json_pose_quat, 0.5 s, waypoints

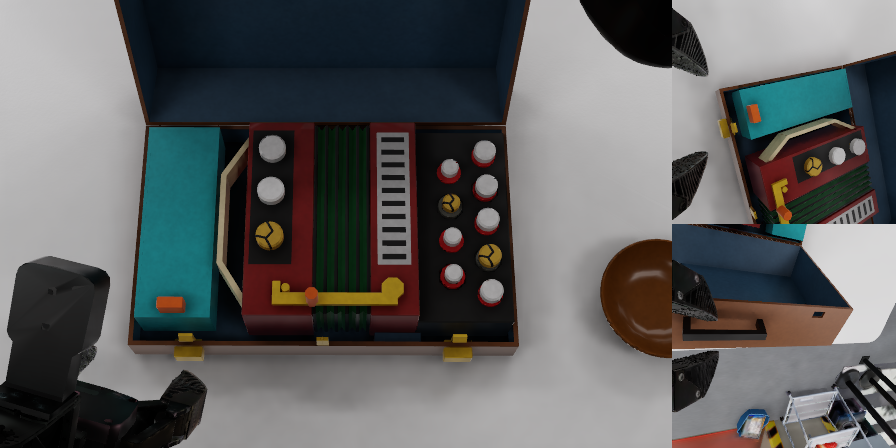R 645 13 267, 44 51 -74, 85 3 53, 29. L 331 168 94, 52 -12 -85, -23 -97 0, 70. Camera 159 0 861, 36 2 -93, 3 -100 -1
{"right": {"position": [0.645, 0.013, 0.267], "rotation": [0.006, 0.597, 0.716, 0.362], "gripper": 0.029}, "left": {"position": [0.331, 0.168, 0.094], "rotation": [0.032, 0.955, -0.109, 0.275], "gripper": 0.070}}

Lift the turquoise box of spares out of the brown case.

{"right": {"position": [0.638, 0.004, 0.282], "rotation": [0.007, 0.596, 0.716, 0.363], "gripper": 0.030}, "left": {"position": [0.331, 0.168, 0.093], "rotation": [0.032, 0.955, -0.109, 0.276], "gripper": 0.071}}
